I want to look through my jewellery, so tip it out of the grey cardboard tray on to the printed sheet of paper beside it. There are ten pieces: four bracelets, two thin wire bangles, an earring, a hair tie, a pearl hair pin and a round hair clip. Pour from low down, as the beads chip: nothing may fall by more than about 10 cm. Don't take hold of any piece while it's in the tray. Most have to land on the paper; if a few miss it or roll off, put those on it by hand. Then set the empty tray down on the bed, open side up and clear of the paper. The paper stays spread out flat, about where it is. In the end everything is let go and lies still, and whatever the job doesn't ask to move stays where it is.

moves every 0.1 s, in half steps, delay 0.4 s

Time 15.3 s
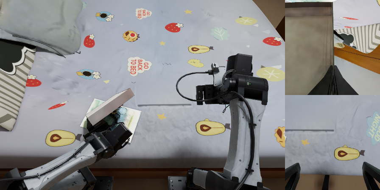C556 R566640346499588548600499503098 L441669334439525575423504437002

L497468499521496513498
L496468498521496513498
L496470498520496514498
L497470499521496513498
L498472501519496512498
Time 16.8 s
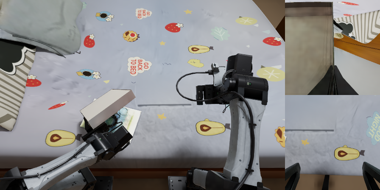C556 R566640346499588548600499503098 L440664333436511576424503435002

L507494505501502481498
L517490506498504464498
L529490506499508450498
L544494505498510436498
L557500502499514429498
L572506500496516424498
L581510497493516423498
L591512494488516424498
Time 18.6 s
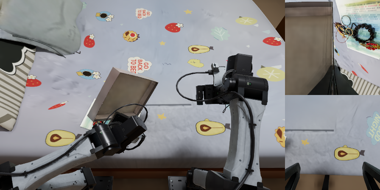C556 R566640346499588548600499503098 L478661334491562578452566442002

L636544463452508433498
L632548461450508434498
L628550458450508437498
L611556457444510442498
L593564453441512449498
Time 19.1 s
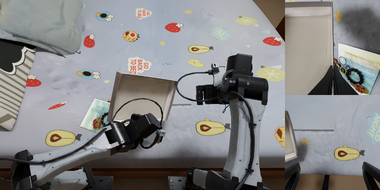C556 R566640346499588548600499503098 L502668332521572566480569430002

L576568452438514453498
L562568455436514454498
L560570456435514455498
L564574454433516456498
L574594448441520465498
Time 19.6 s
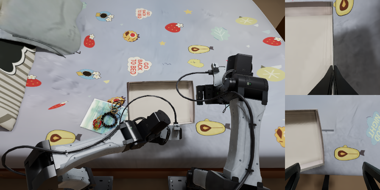C556 R566640346499588548600499503098 L526674329552571547506552415002

L579614445447520473498
L564618447461518488498
L543614450471516498498
L525588451483516498498
L513570458489516497498
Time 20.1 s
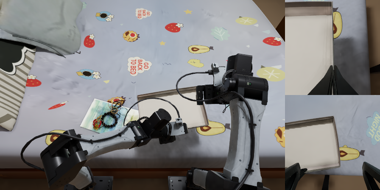C556 R566640346499588548600499503098 L542685328574561526517521404002

L501556462491514501498
L496550465492514502498
L496536465494516501498
L494526466496516500498
L493520467496516500498
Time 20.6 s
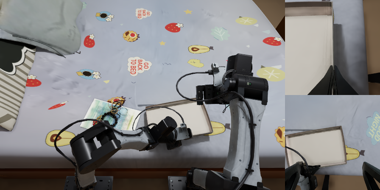C556 R566640346499588548600499503098 L551702326577561519517509402002

L493518467496516500498
L494518466496516500498
L494518466496516500498
L495514471496514500498
L497512474493512500498
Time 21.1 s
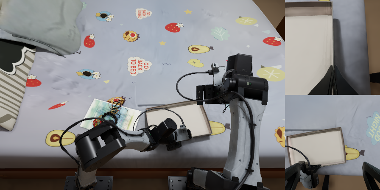C556 R566640346499588548600499503098 L551705326577561518517508402002

L499508478493510500498
L501504481492508498498
L503502485492506498498
L502502487492504498498
L501502490493502500498
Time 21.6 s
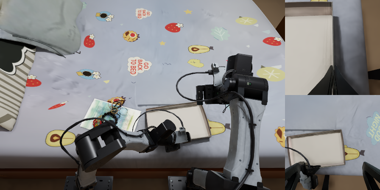C556 R566640346499588548600499503098 L550707324577562516513510401002

L500502493
L500504496
L499502498
L499504498
hold
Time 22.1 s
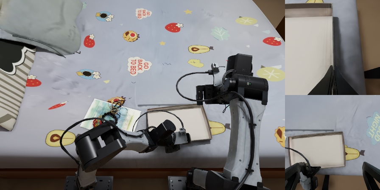C556 R566640346499588548600499503098 L550707322578561513510508401002

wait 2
L499502498498498501538
L499502498498498501538
L498502508505496501522
L496500521513494502500
L496500521514494504500
L496500521514494504500
L492480518513496502500
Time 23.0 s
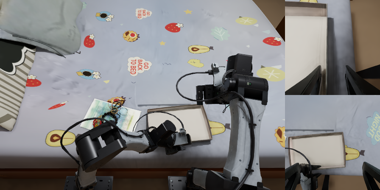C556 R566640346499588548600499503098 L551707319579561507508500400039

L489460513510498501500
L473420509505494501500
L465374511507488496500
L455350514505470493500
L442356520501454497500
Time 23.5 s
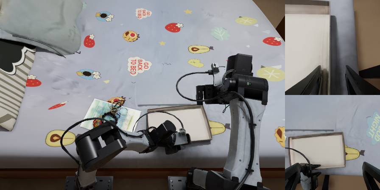C556 R566640346499588548600499503098 L550708320577563509510503400039

L417372525495440503500
L404376530494434501500
L393372534496434498500
L381372538499434494500
L372382542500438496500
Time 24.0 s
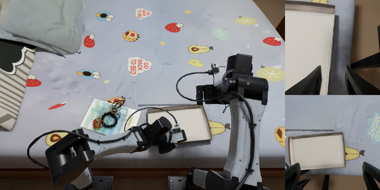C556 R566640346499588548600499503098 L537693318568571516522501402039

L364392544501440495500
L361404543501446495500
L358410538503452494500
L356418534504458495500
L356424530504464495500
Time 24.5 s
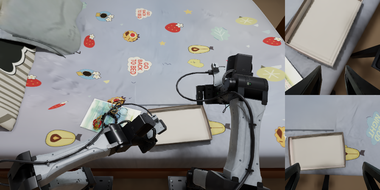C556 R566640346499588548600499503098 L510677319550580532556498417039

L357430524505472497500
L360434521506480499500
L380440516508490498500
L398444515511498498500
L433454511511506498500
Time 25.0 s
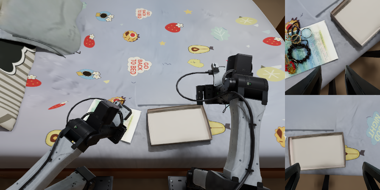C556 R566640346499588548600499503098 L475667325532585543582498443039

L454460513512510500500
L482468508512512500500
L496470505513512499500
L504472502511508498500
L503472501511504498500
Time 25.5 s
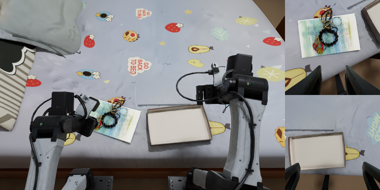C556 R566640346499588548600499503098 L449661328523586545591498459039

L501472502511502498500
L501472502511502498500
L501476502508502498500
L500484500506500499500
L500492500
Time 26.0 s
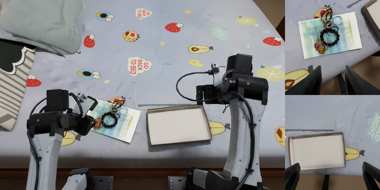C556 R566640346499588548600499503098 L448661329524586544589498455039

hold
hold
hold
hold
L508506523495500503474
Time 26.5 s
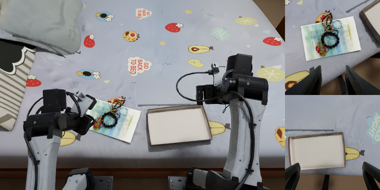C556 R566640346499588548600499503098 L448657329526584547589499454039

L520510544491502505474
L536520579483502510488
L544534601474498515500
L550550619468496521500
L549560626467494526500
L550566628469496527500
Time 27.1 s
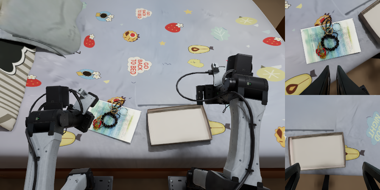C556 R566640346499588548600499503098 L451657333526585546587499451014

L550576623468498528500
L548592611464500530500
L547602607465502532500
L540604590476502526500
L534600575486500520500
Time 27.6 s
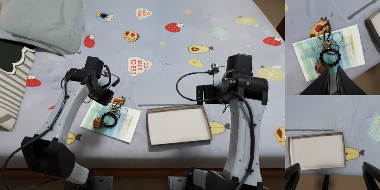C556 R566640346499588548600499503098 L463668359518596523585497448014

L522576547492498514500
L518558531497498511500
L511536515498500508500
L508524507498500508500
L507518505500500507500
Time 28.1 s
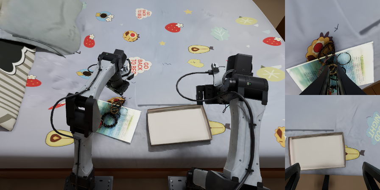C556 R566640346499588548600499503098 L472687379506600504584497447014

L507518500499500505500
L505520497497500506500
L505520497497500506500
L503520498497500506500
L502514499
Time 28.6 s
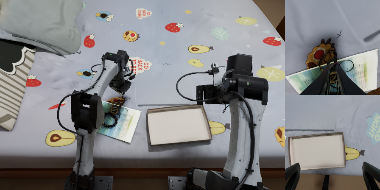C556 R566640346499588548600499503098 L473691382505600503585498447014

L500508500
hold
hold
hold
hold
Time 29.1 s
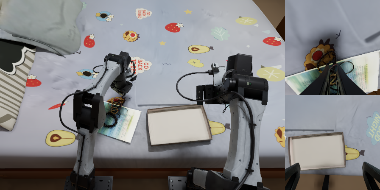C556 R566640346499588548600499503098 L474693382502600501585499447014

L505510504
L508522509
L512540514
L513552515
L510554510
L504556502
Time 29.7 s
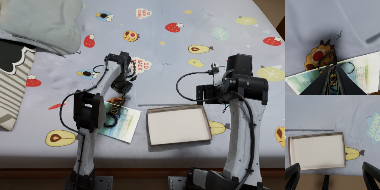C556 R566640346499588548600499503098 L474694383502600502585500447014

L498552492
L496548486494500501500
L492540482494500501500
L491534480494500501500
L484520477494500501500
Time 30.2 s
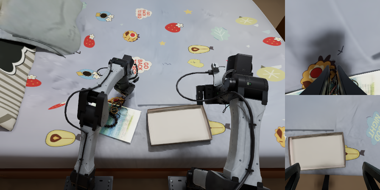C556 R566640346499588548600499503098 L477703387502600505585500447014

L482508476
L476502470
L472502463
L466502457494500501500
L463502459494500501500
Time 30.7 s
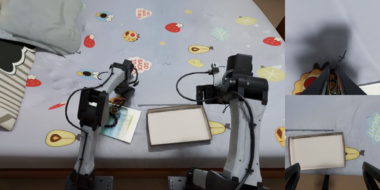C556 R566640346499588548600499503098 L476709386502600504585500447014

L459502461494500501500
L457502462494500501500
L458502464494500501500
L459502466492500502500
L466502473494500501500
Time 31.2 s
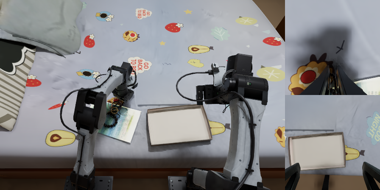C556 R566640346499588548600499503098 L475709382503600505585500447014

L472502479494500501500
L473502481
L474502483494500501500
L474502483
L474502483
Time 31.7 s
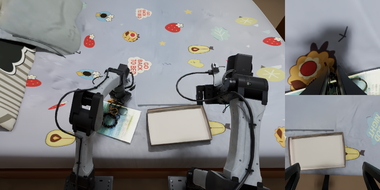C556 R566640346499588548600499503098 L472709379503600504585500447014

L480502486
L488502491
L493502492
L496502493
L497502495
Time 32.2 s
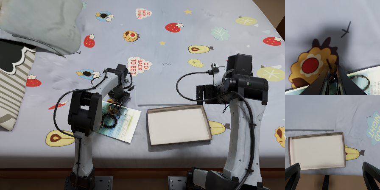C556 R566640346499588548600499503098 L470709378503600504585500447014

L498502497
L498502497
hold
hold
L504490502500500500526
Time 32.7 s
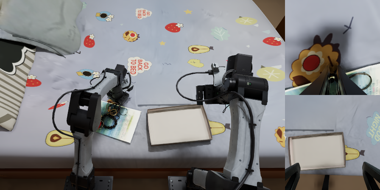C556 R566640346499588548600499503098 L469709377503600503584499446014

L508478507500500500526
L513436515503500501512
L520394530508500498500
L518360527530498488500
L514348513545494479500
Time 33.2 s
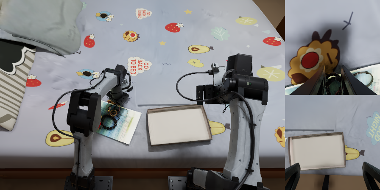C556 R566640346499588548600499503098 L468709375502600500584498446033

L495342471551492473500
L482336448555492468500
L473360421550492467500
L470386409544496468500
L470414395539498471500
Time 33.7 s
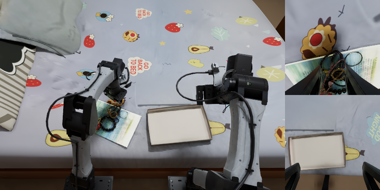C556 R566640346499588548600499503098 L466692372502600504585500447039

L469424393540502473500
L474438402534504476500
L481446414534506478500
L494460437525510483500
L503468457520512486500
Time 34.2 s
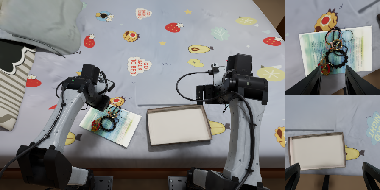C556 R566640346499588548600499503098 L455670351514594531590501456039

L513472486516512488500
L516478500513512490500
L519478505511510491500
L518478508510510494500
L517476509510508494500
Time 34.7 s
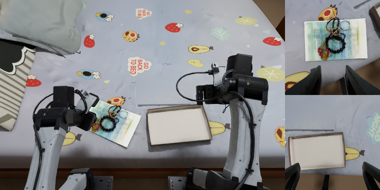C556 R566640346499588548600499503098 L447664333520587544591500459039

L517476509510508494500
L514478508510506494500
L509478508510504497500
L507482508508502498500
L502484508506502499500
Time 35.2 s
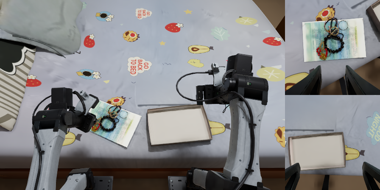C556 R566640346499588548600499503098 L448664333523587544590499456039

L501486506
L501490506
L499496503
hold
hold
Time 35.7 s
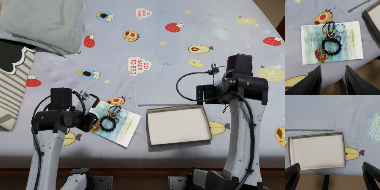C556 R566640346499588548600499503098 L449662333526585546589498454039

L502522492491496505500
L503544482483492510500
L502584471468486516500
L496620461456478520500
L490644459445470525500
L485650462443466528500
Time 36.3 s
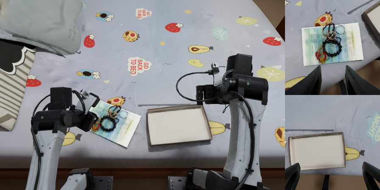C556 R566640346499588548600499503098 L450662334526585547588499453039

L482644464442464531500
L480634465443466533500
L479614471457472529500
L479598475470478524500
L481576474482484517500
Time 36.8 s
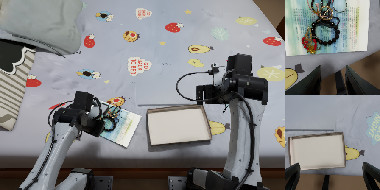C556 R566640346499588548600499503098 L453682328513596523592497460039

L482564473486488512500
L485556474490492510500
L486554476489494509500
L487550477489496509500
L488548479487496510500
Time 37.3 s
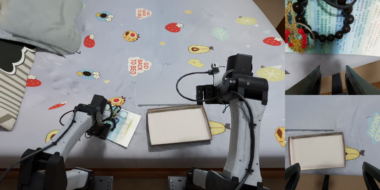C556 R566640346499588548600499503098 L452700328501600505596500471039

L490538483489496509500
L493530483489496509500
L495524487489496509500
L496520493491496508500
L498514501493496508500
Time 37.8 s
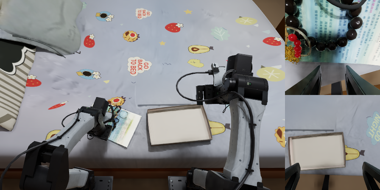C556 R566640346499588548600499503098 L453706329501600505596500473039

L502508511497498506500
L500506512497496506500
L498508508497496506500
L497508502497496506500
L495508499497496506500
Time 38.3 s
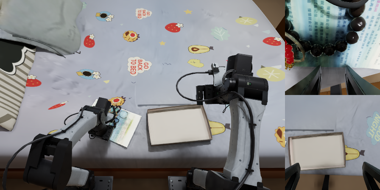C556 R566640346499588548600499503098 L454709329500600501596500473039

L495506499497496506500
L494508497497498506500
L494508497497498506500
L493508495497498506500
L493506495499498505500
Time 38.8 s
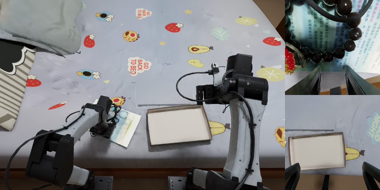C556 R566640346499588548600499503098 L454709331500600501596500473039

L494504497
L495504496
L497504495
L498504497
L500504496
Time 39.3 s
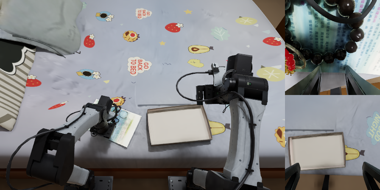C556 R566640346499588548600499503098 L454709331498600500596501473039

L500504496
L499504494
L499504494
L499504494
L499502494
